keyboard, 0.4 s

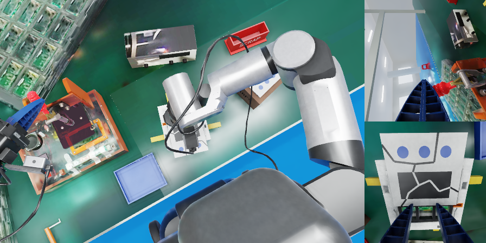R 5 971 165, 1 100 -1, -97 1 -23, 41. L -330 664 150, 49 26 83, -13 96 -23, 0. Camera 1071, 0 99 16, 100 0 0

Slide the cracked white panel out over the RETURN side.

R> d62 r19 w26 k3 e1 j22 x7
